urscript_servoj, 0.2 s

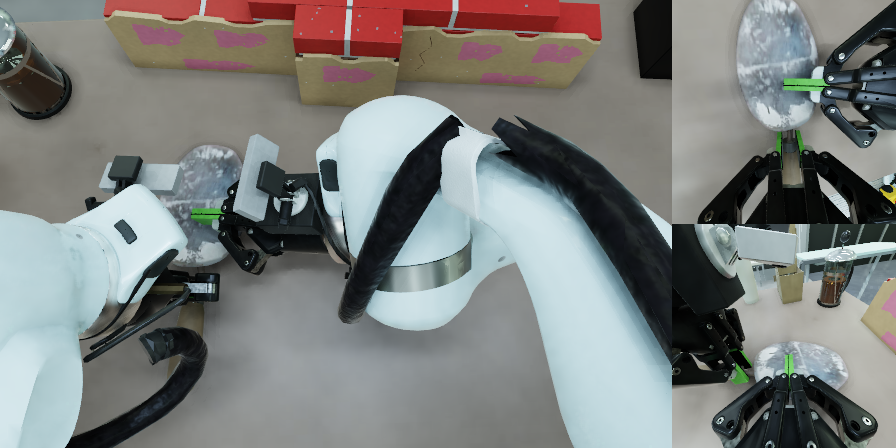R joints 44 27 -2 -113 119 140 -138, 485 152 46, 17 91 -38, 98 -19 -2, 0. L joints -14 -10 -16 -151 -21 153 -5, 403 169 35, 11 -20 -97, -10 -98 19, 23. Camera 300 5 650, 27 0 -96, -5 -100 -1
servoj([0.7665, 0.4643, -0.0390, -1.9762, 2.0763, 2.4364, -2.4003]) # right
rq_move(255) # right
servoj([-0.2479, -0.1695, -0.2832, -2.6368, -0.3680, 2.6718, -0.0842]) # left
rq_move(189) # left

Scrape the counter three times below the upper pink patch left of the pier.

servoj([0.7893, 0.4110, -0.0159, -2.0578, 2.1558, 2.4521, -2.4688]) # right
rq_move(254) # right
servoj([-0.2752, -0.2468, -0.2871, -2.7222, -0.4098, 2.6804, -0.0752]) # left
rq_move(255) # left
